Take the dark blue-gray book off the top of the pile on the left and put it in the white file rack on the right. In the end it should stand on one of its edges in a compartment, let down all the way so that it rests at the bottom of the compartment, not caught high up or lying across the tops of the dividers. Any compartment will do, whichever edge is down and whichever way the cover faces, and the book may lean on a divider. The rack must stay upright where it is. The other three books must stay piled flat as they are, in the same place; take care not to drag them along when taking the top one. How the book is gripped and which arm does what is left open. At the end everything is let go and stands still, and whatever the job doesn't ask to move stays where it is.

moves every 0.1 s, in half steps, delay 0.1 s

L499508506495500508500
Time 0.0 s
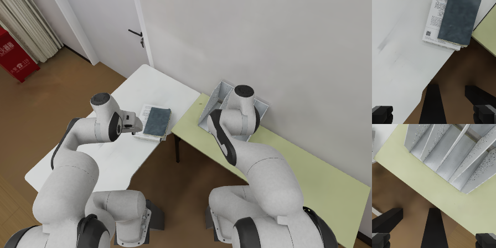C561 R547717365499600499600501502078e550632250 L422720360501600499600499507078e426632246

L499516512493500513500
L498532526487500529500
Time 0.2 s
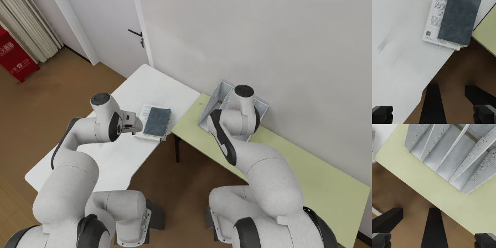C561 R547717365499600499600501502077e550632250 L422720360500600499600500507078e427631246

L498546540482498543500
L502566562483502559500
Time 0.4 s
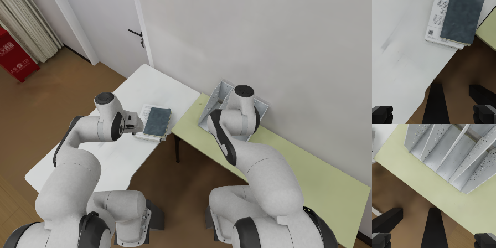C561 R547717365499600499600501502077e550632250 L422721360494600496600506506078e427630249

L508582583484504567500
L525598601491510572500
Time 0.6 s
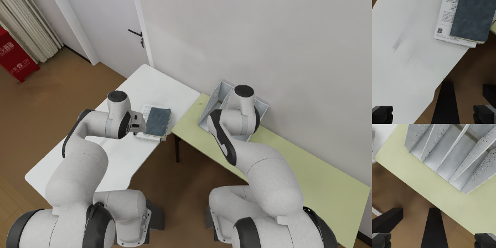C561 R547717365499600499600501502077e550632250 L422725363479597493597522505078e430628256

L540610614500514570500
L557620618508520563500
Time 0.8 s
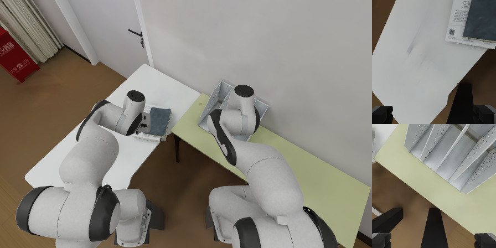C561 R547717365499600499600501502077e550632250 L423730369459591492591541502078e432626268

L570624617515526554500
L580628608520528544500
